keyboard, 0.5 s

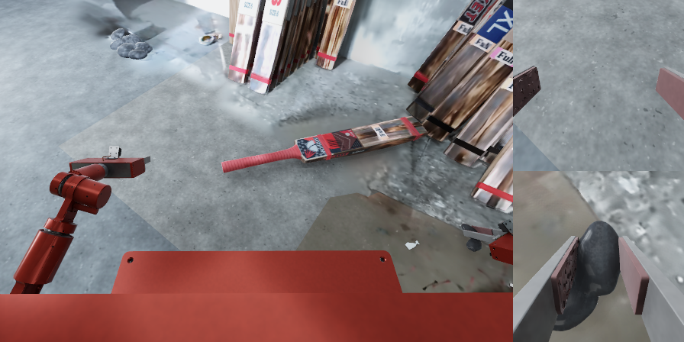R 669 727 295, -25 79 57, 91 -1 41, 29. L -412 626 504, -2 66 75, 100 1 1, 94. Base. Camera 787, 0 81 59, 100 0 0

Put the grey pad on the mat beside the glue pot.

R> d24 f36 s36 q3 x29 B 0 0 -0.1
